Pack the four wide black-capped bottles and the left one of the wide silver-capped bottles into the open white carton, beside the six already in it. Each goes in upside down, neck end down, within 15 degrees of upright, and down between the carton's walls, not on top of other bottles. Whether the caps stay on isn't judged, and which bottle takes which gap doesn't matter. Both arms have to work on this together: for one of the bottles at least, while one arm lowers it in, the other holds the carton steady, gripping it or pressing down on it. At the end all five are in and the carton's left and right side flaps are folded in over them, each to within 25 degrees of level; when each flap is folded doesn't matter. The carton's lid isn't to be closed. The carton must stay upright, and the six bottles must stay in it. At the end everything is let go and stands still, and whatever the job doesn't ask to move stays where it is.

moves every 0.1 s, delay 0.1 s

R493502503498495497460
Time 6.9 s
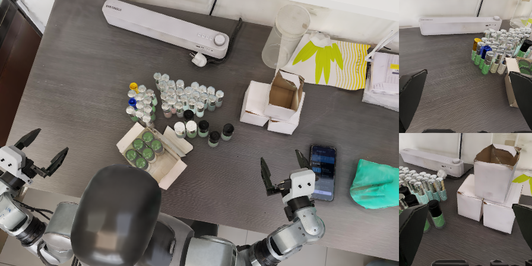C577 R550698282477527593597507522082e529706217 L412698290556524580583495444082e415708226

R485504505497490494460
R473506509495482489470
R466508512493477485489e519486494
R461509514492473482500e525481497
R456510515492471483500
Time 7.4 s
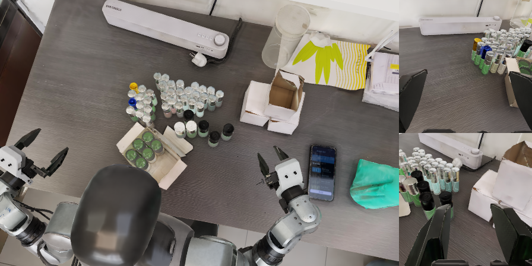C577 R539700286460541582588494547037e533702218 L412698290556524580583495444082e415708226

R456510515492471485500
R458510515492472484500
R461512514491473483500e524475528
R462513513491473483500e522472533
R461514512490473484500
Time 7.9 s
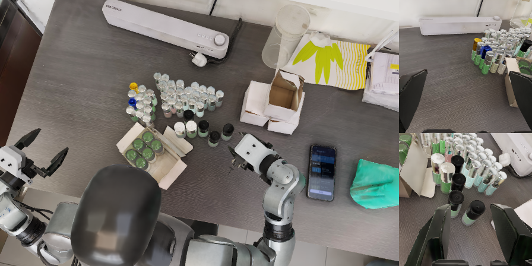C577 R520704294443563553555482581037e543693229 L412698290556524580583495444082e415708226

R461514512490473485500
R463515511490474483500
R467516512490475482500
R467517512490475481500e486474552
R468518513490475481500e478474551
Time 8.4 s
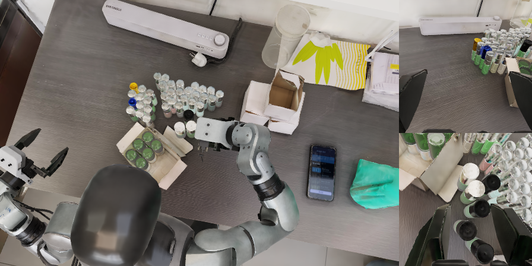C577 R500708300445582518510484598037e542683250 L412698290556524580583495444082e415708226

R470521511490476482500
R470524511490477484500
R479522513494481485500
R484518514496484487500e466486526
R493509511499491492500e481487515
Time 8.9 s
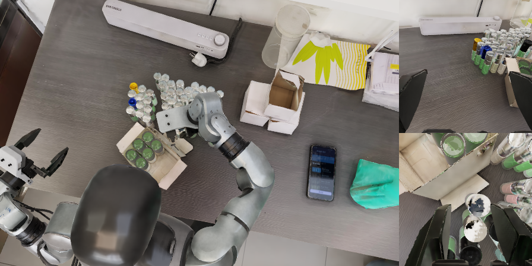C577 R486718304465593490472500596037e530677267 L412698290556524580583495444082e415708226

R498501507500497497500
R499496504
R497493505
R497492506
R497491506
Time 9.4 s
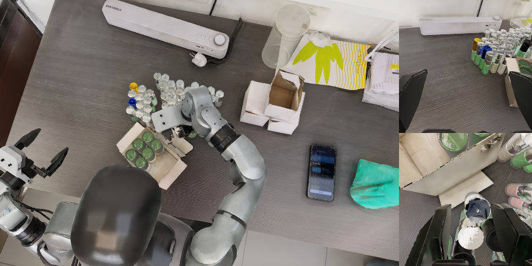C577 R486720304469594487468502595037e526675270 L412698290556524580583495444082e415708226

R498493505
R498495503
R499497502
R499498501
hold
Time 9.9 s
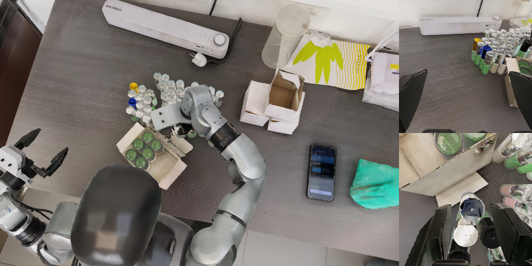C577 R485719305468594489469500595037e526675270 L412698290556524580583495444082e415708226

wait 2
R501504501
R502508502
R504511502
R505514501 Le496493489
R504516500e500497501 Le495491487
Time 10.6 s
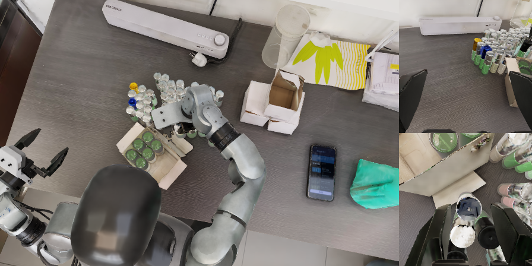C577 R486721306466594489469500595037e526675271 L411698290555525580583495445082e415707226

R503517500e500496501 L502498500
R502517497 L501498501
R502517498
R501511498 Le496492490
R502507498 Le495491489
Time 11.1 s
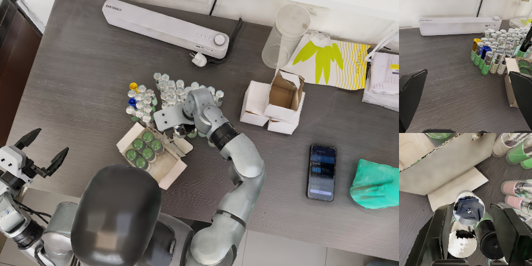C577 R486726307467594490469499595037e525675271 L411698290555524580583495444082e414706223

R502504498
R502504498
R502503498499500499472
R502503498499500499472
R502502498499500500482
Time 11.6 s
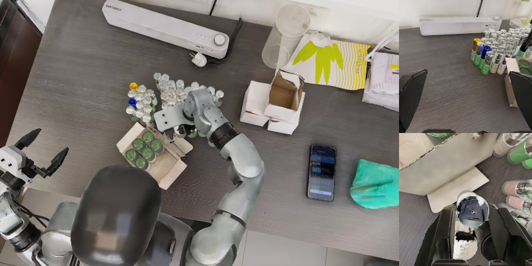C577 R486726307467594490469500595029e525675271 L412698290556524580583495444082e413704222

R501502498499500500482e501495501
R500496498499500500482e501491502
R499490498
R498485499500502500490
R496480501
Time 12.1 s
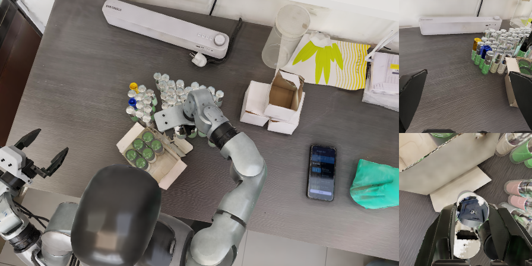C577 R486725306468594489469501595029e526673271 L412698290556524580583495444082e413704221

R497479502501511501490 Le497495495
R496478503501519501490 Le497494494
R497478503501527501490 L505497503500502497465
R497477503501531501490 L510494506500504494465
R498477503501532501490 L517492510499507489479
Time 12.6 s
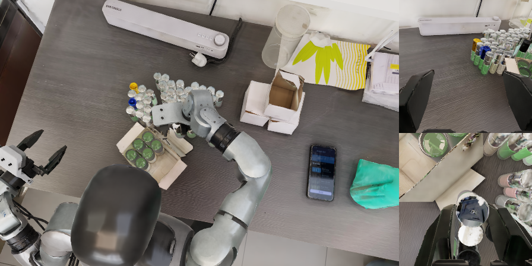C577 R486718306467594498498502600029e527669271 L413697291558522578581493442051e412703222

R499477503501531500490 L522491512499508486500
R500478503502522500490 L526490514499510483500
R499478502502514500490 L528489515498511482500
R499474503502507506490 L529489515498512481500
R500470503503504511490 L530489515497512481500
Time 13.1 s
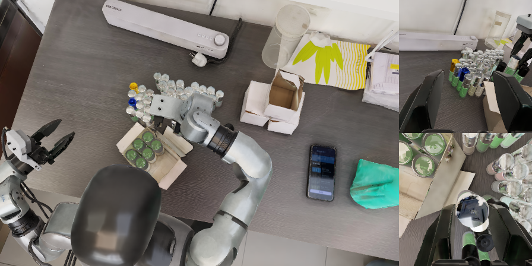C577 R487710306467594508529502596029e529668270 L424691298573506568567476430047e410705232

R501467503504504521490 L530489515497513482500
R501466502505504528490 L530489515497513482500
R501465503507504533490 L530489515497513482500
R500462504509504534490 L530489515497513482500
R500461505509504534490 L530489515497513482500
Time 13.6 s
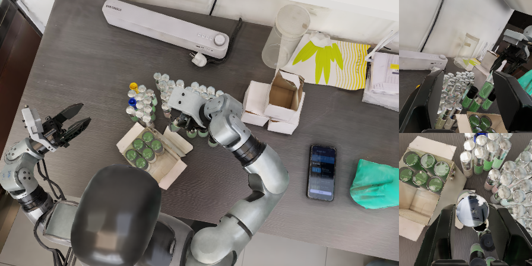C577 R490700306435575515536513592029e537673263 L437686306583485554544459420047e412709245

R501460505509504534490 L530489516497513482500
R503460505509505534490 L531489516498513482500
R506460505509506534490 L531489516498513482500
R507460504509506534490 L531488515498513482500
R506460503509505534490 L531487515499513482500
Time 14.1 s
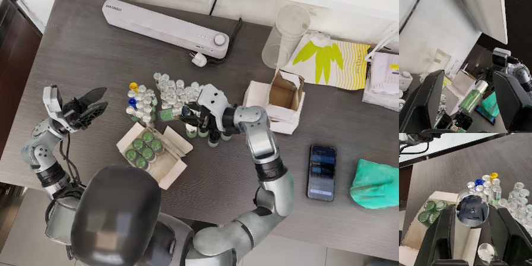C577 R492689307410533527536525590029e541683253 L450680314584462538515449415047e420710257

R507461503508505534490 L530486512499513482500
R508461502508506534490 L530486510499513483500
R508462502508506533490 L528486504499512484500
R508463501508506533490 L527485500500512485500
R498471503506504525490 L522485496501510487500
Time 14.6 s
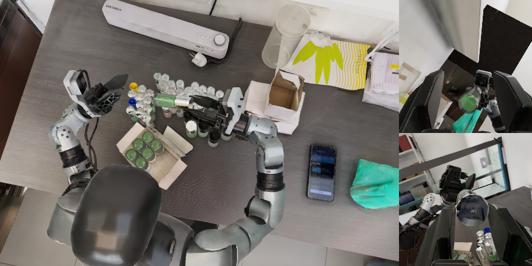C577 R494676309409483537530535589029e538693248 L461675318576441526487447416047e430710265

R488479504505503517490 L519485494501509489500
R488487502504501507490 L512489495501506493500
R493491499503500503490 L508492496502504497500
R497495498 L505495498
R497494497 L505495498
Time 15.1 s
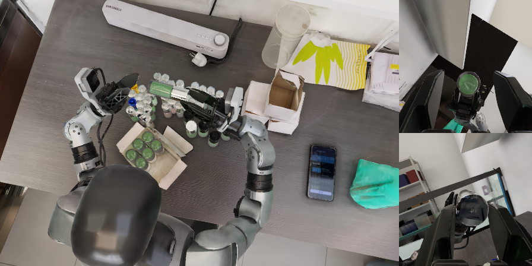C577 R492672311414470541529537588029e533698248 L465672317572433521476448418047e434710266

R497494496 L505495498
R497495496 L505495498
R498496497 L504496498
R499498499 L502497498
R499498499 L501498499
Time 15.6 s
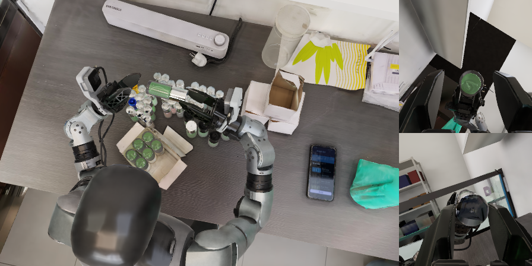C577 R491671310414469539527536589029e533698248 L466672317572433519475449417047e435710266

hold
hold
hold
hold
L509500495
L518499490
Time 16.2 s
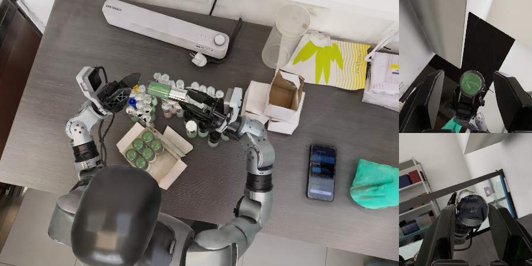C577 R491671310413468539527536589029e533698248 L467671317571433519475450417047e436710266

L522499489
L521500491
L513502496
L506503499
L501503501499499502462
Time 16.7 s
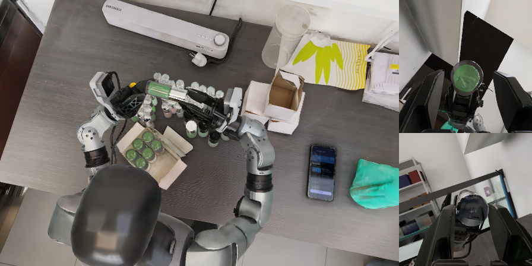C577 R491671310413468539527536589029e533698248 L474670313571432518474451417047e440712263

L500503501499499501462
L500503500499499501477
L500503500500500501481
R501500501500500500514 L500502500500500501481
R501500501500500500509 L500502500499500500481
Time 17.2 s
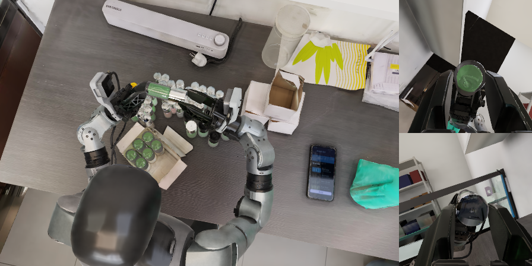C577 R491671310413468538527536589031e534697248 L474671313572433519475450417029e439712263

R514502497500500498505 L491504499502502504490
R525505494499500496500 L482504497506504508490
R525514496497499486500 L486509487512507516490
R517522499494498478500 L495512478516509520490
R511530503493498472500 L502516472518511524490
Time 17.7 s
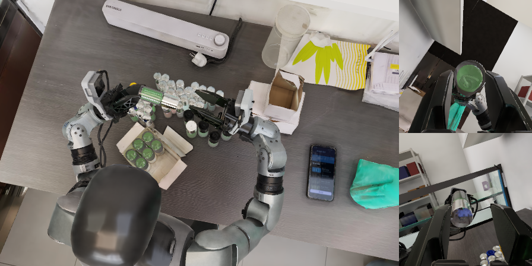C577 R499673309409482538531532590037e539693247 L469674310584446507478455413029e430710265

R508533504492498471500 L504515470519511525490
R508535504493499470500 L504515471520511525490
R509536504493499469500 L504516471520511525490
R509538503492499469500 L503516472520511525490
R509539502492500469500 L502516472520511525490
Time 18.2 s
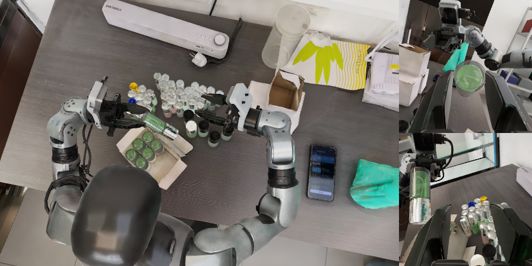C577 R501685310410527534540522589037e544682250 L471681297597486479476472407029e418704267

R509542500492500469500 L501516473520510525490
R508543499493500468500 L501516473520510525490e476476506
R508545499494500468500 L501516474520510525490e478473507
R508547498494500468500 L502514473519511524490
R508548498494500469500 L502516472519511523490
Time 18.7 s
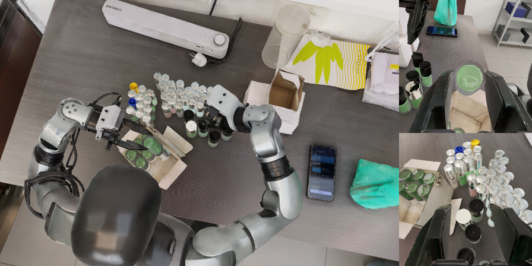C577 R503703309431568526544510589037e544677254 L472689284588534465467489406029e409694270

R507548498495500471500 L500520473518510523490
R506543499496500478500e489510510 L499523477514507519490
R506536501498501484500 L498524482511505515490
R506520503500502491500 L498516491506502508490e496492501
R507510503500502495500 L499506500504500503490e496493500
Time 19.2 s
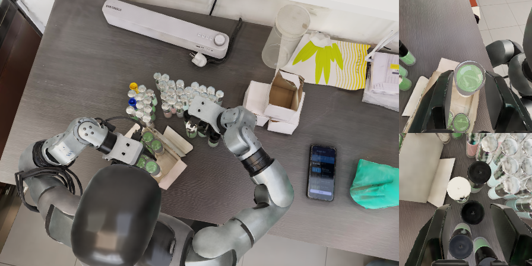C577 R503719307453586521544502590037e541679258 L472698273568563464456496410029e407688274

R506504503500502498500 L501498504
R505502502 L501496504
R503501502 L501496505502498499490
R503501502 L501496505502498499490
R503500502 L501497505
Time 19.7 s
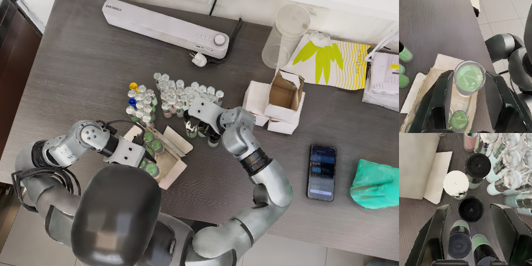C577 R504720308455587521544501590037e540679258 L472698273568564465456497410029e406687274

R502500502 L500498503
L500499502
hold
hold
hold
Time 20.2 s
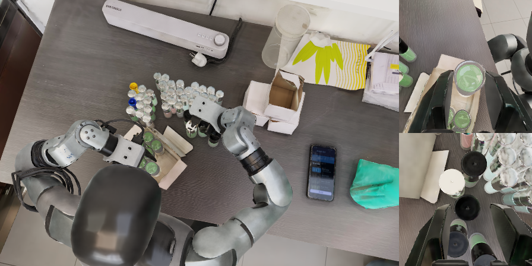C577 R504720308456587522545500589037e540680258 L472698274569564466457498410029e406687273

R500505498 L499506499499500499490
R500510497 L498512497
R499513498 L499517498
R499513500 L500518499501500499490
R500515500 L500522498
R500517500 L501524498
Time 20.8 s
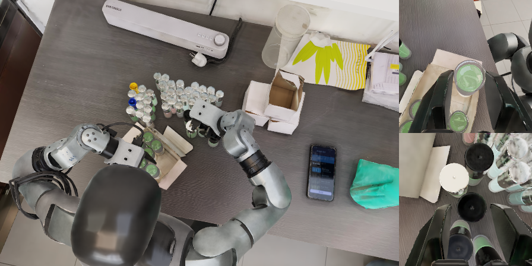C577 R505725307455587522546501589037e540682256 L471705273570562465458496409029e404690268

R500510500 L501526497
R500504500 L502526495
L502526494
L502526494e496503490
R500501499500500499472 L501524495e497502491
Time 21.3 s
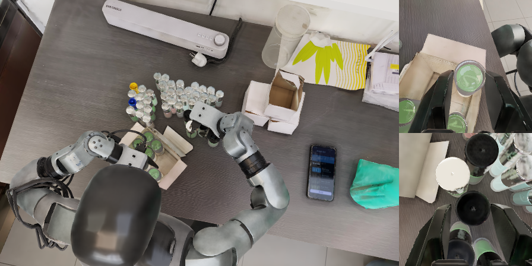C577 R504727307455587522545501589037e539684256 L472716272570563466459497409029e402693263

R500500500500500499472 L501522495
R500499500500500500481 L501513496
R500500499500500500481 L501506497
R501490500500500500481 L501502496499501499514
R502481500 L501502496499501500511
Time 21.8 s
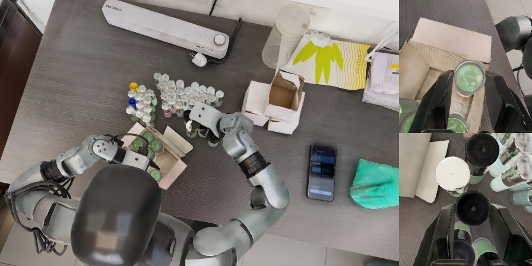C577 R505727307456587522546500589030e540682256 L472722272570563466458497409031e401693261

R501469500500498501490 L498488498499501499508
R497462500500497502490 L494476500
R497458500500495502490 L493465510494498491500
R497457499500494502490 L493463520489495484500
R498456499499495502490 L494466529485492479508
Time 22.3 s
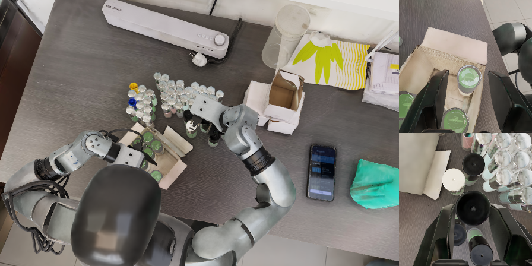C577 R506712308456587521541499591030e541675258 L469713275575556465461495408039e401692261

R497455498499495502490 L494467532485491477508
R495460499501499512490 L493469531484491477500
R494465499502502523490 L492469532484491478500
R490467500505504532490 L492469532484491478500
R490467502507504535490 L492469532484491477500
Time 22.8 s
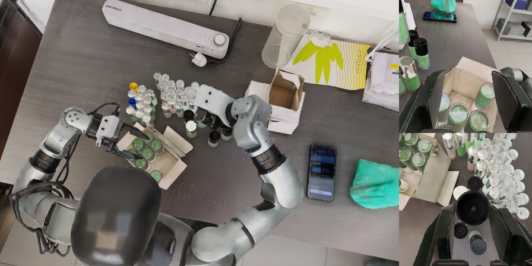C577 R504697307439576521540507591030e543672257 L466701289593519468471484406046e403696261

R489468502508504537490 L491469532484491477500e506501509
R490466504509504537490 L491469532485491477500e506500510
R489466503510504537490 L491470532484491477500
R491466503510504537490 L492470531484492477500
R492467502509504537490 L491470532484492477500
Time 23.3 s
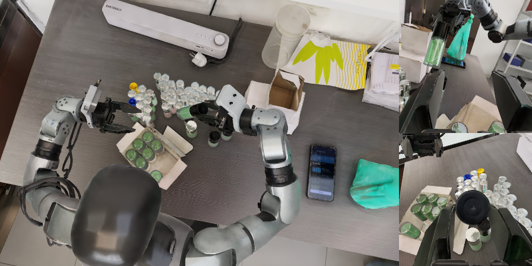C577 R500688308411533533541521589030e543684250 L463689303596481482477471407046e408698265

R493466501509504537490 L490470532484491477500
R494467500509504536490 L492470530484491477500
R495468500509504536490 L494470527484491477500
R494469499509504536490 L502471519485492477500
R494470499509504536490 L508472511485492478500
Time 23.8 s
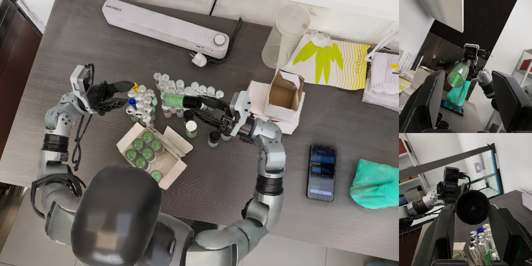C577 R497678309411479542533534588030e535697246 L461679316585448505478456413046e414701267

R487475500507503527490 L512475501488493481500
R480481502506501519490 L513478496491495484500
R484489500504500509490 L509484495496497490500
R490494498502499504490 L504489496500499495500
R495496497 L501494497
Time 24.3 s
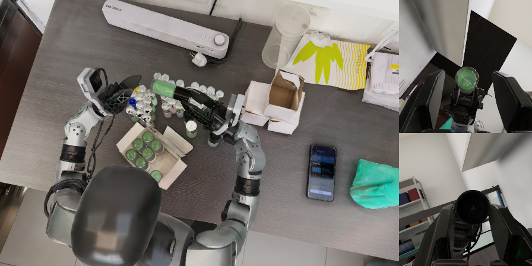C577 R492672311422455544529536589030e526704246 L466672317572434520476449418046e420707264

R496497497 L500496497
R496498496501497501490 L500496497
R496498496501497501490 L501496497
R497497497 L500497498
R498497498 L501498499
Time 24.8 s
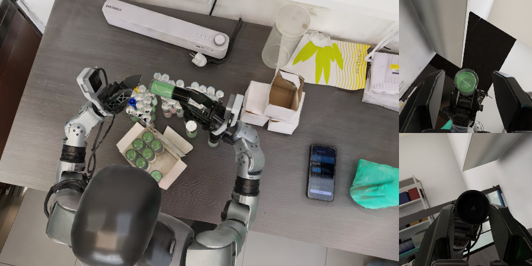C577 R491672310422455543528536589030e526704246 L466672316572433519476450417046e420708264

R499498499
hold
hold
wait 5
L507500498
L515500497
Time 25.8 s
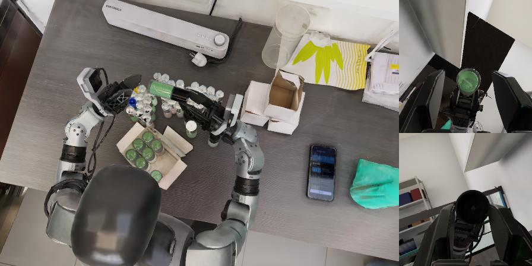C577 R491671310422454542527536590030e526704246 L467671316571433519475450417046e421708264

L519500496
L520501496
L518501495
L517502495
L510502497
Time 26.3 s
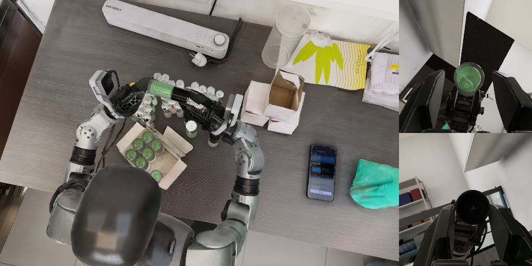C577 R491671310422454542527536590030e526704246 L474671314571432519474450417046e424709264

L505502499
L501502501500500502463
L500502501500500502463
L501502501500500502478
L501502500500500501481
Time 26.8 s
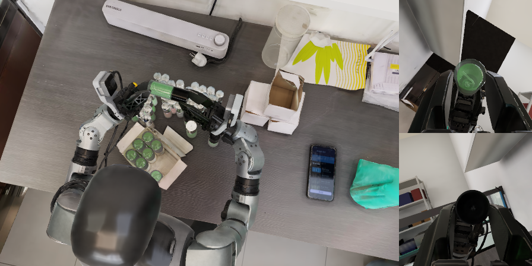C577 R491671310422454541526536590030e526704246 L475670314571432519474450417029e425710264

R501501500500501500514 L501503501500500501481
R501501500500501500508 L501503501500500501481
R513501496 L491505499502501505490
R525501492 L482505497506503509490
R526502493498500498500 L484510490511505516490
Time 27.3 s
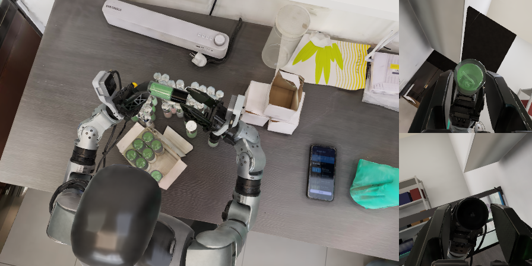C577 R495671309421454542528534590037e528703245 L473672313576437515476451416029e422708264

R520505496497501496500 L492514484514508521490
R510514503493503486500 L500517478517509525490
R503521507490505478500 L503518476517510526490
R498528511487506471500 L503518475518510526490
R495530511487506469500 L502518476518510526490
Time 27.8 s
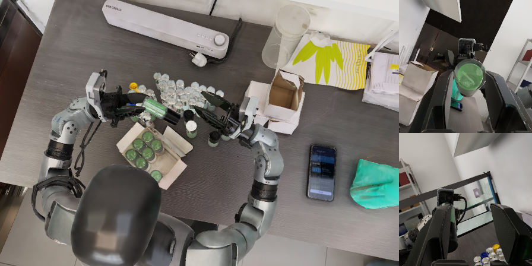C577 R500676310416478549540536585037e535698244 L471679305595469491480464409029e411700267

R496532512486507467500 L502518477518510526490
R497534511486507467500 L502519477518509525490e490484504
R497537510486507467500 L501519477518509525490e491484504
R497541509486508467500 L500519478519509526490
R497544508486508467500 L500518479519509527490
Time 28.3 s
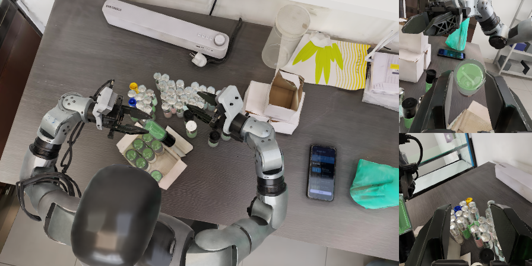C577 R496690314422530555562525575037e539690250 L472686294595513473476482405029e405691269

R497547506486508467500 L500519478518509526490
R498550506486511467500 L499522478517509526490
R498552505486513468500 L499525479517508526490
R503549503487522476500 L498526482514506521490
R508545503490530482500 L497528484511505517490
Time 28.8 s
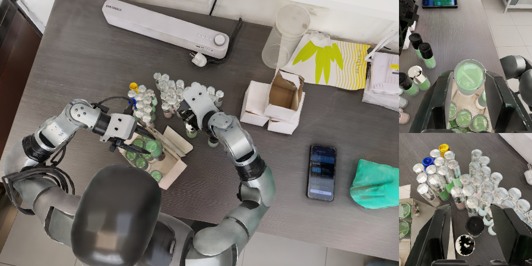C577 R492710316455571554580505560037e531689259 L472695284577556469465496406029e403683272

R509534500493530491500 L497519492506502510490
R508525499495526495500 L499508499504500504490
R506514500498516498500 L499501504
R504506500499507499500 L500499505
R505501501 L500499505
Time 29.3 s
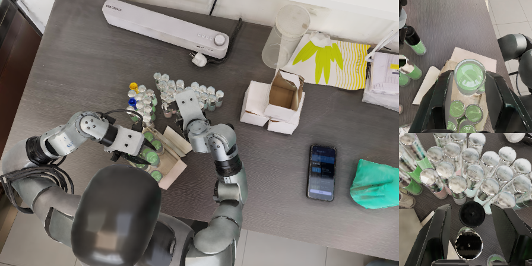C577 R494720315480577560595500532037e521697260 L472699281571564469462497408029e403681273

L500499505
L500499504
L500499503
L500499502
hold
